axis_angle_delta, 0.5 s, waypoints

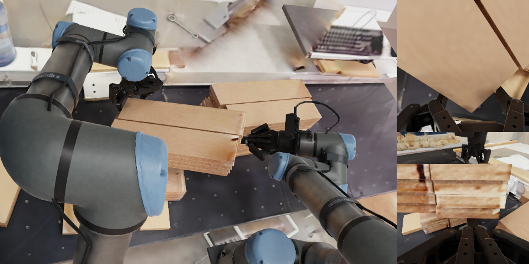R 329 -323 231, 43 77 -47, 87 -49 0, 1. L 525 -34 158, -14 -4 -99, -26 97 -1, 74. Camera -100 216 1007, 47 -41 -78, -27 -91 32

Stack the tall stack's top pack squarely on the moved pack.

right position: -0.5 1.6 -1.0; rotation: -0.07 -0.08 0.99 0.6; gripper: 0.1
left position: 0.1 1.5 0.0; rotation: 0.72 -0.33 -0.61 0.1; gripper: 7.4
